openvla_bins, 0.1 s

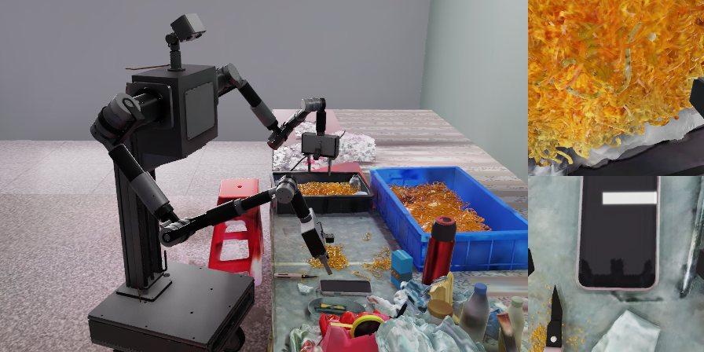R 197 270 1605, 43 85 30, -2 34 -94, 82. L 237 -20 2218, 0 94 34, -90 -15 41, 82. Camera 896, 0 -94 -34

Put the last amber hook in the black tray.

128 128 128 128 128 128 255 130 126 126 128 128 127 254
